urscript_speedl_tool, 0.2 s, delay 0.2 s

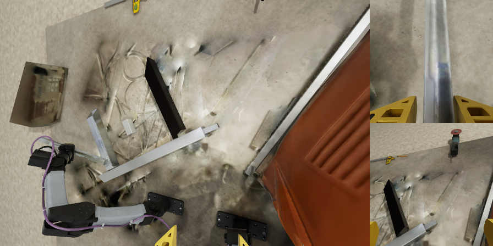R -55 228 -187, -7 44 89, 98 18 -2, 93. L -904 569 -184, -73 68 11, 18 3 98, 27. Camera 696, -36 93 -4, 93 36 0

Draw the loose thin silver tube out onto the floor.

speedl(in_tool([0.000, 0.000, 0.000, 0.00, 0.00, 0.00]), a=5) # right
rq_move(0) # right
speedl(in_tool([-0.055, 0.286, -0.066, -0.52, -0.01, 0.38]), a=5) # left
rq_move(255) # left
